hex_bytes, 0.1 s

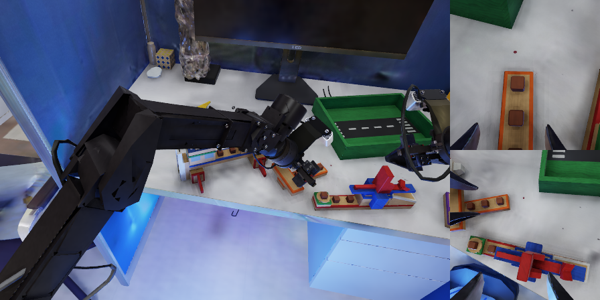R 341 372 362, -25 82 51, 96 13 26, 52. L 202 494 446, 65 71 28, 40 0 -92, 53. Camera 536, 2 71 71, 100 -3 0

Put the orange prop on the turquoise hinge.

80080080080080080064A7FE7FE7FA800800800638
